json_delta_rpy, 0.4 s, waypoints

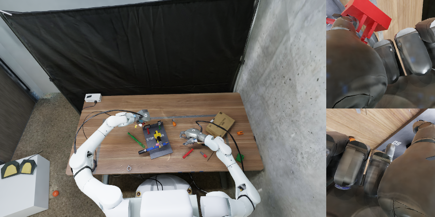R 487 -150 107, -7 37 -93, -96 -28 -4, 43, tips -45 -139 233, -42 -191 235, -13 -144 130, 6 -146 130, 25 -150 123. L 622 134 187, 38 23 -90, 54 -84 2, 20, tips -34 148 234, -36 178 234, -12 143 138, 9 144 134, 28 149 125. Camera -86 2 1391, 56 -1 -83, -4 -100 -2

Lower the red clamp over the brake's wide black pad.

{"right": {"position": {"x": -0.6, "y": 0.6, "z": 0.0}, "rotation": {"roll": 0.1, "pitch": 0.1, "yaw": 0.0}, "grip": 0.48, "thumb": {"thumb_x": 0.1, "thumb_y": -0.2, "thumb_z": 0.0}, "index": {"index_x": 0.2, "index_y": 0.5, "index_z": -0.1}}, "left": {"position": {"x": -3.6, "y": -10.4, "z": 1.6}, "rotation": {"roll": 10.6, "pitch": 1.1, "yaw": -13.0}, "grip": 0.00, "thumb": {"thumb_x": -0.3, "thumb_y": -0.7, "thumb_z": 0.3}, "index": {"index_x": 0.2, "index_y": -0.6, "index_z": -0.2}, "ring": {"ring_x": 0.0, "ring_y": -0.1, "ring_z": 0.1}, "little": {"little_x": 0.0, "little_y": 0.1, "little_z": -0.1}}}
